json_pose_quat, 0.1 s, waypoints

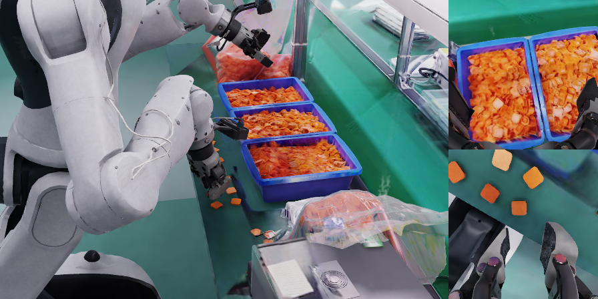R 253 -116 61, 26 16 -95, 55 -84 1, 37. L 460 262 214, 81 -7 -58, -11 -99 -3, 121. Camera 107 -1176 787, 14 85 -51, 99 -16 0
{"right": {"position": [0.253, -0.116, 0.061], "rotation": [0.041, -0.947, -0.283, -0.147], "gripper": 0.037}, "left": {"position": [0.460, 0.262, 0.214], "rotation": [0.013, 0.886, -0.055, 0.460], "gripper": 0.121}}

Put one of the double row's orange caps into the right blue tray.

{"right": {"position": [0.249, -0.111, 0.048], "rotation": [0.043, -0.947, -0.282, -0.145]}}
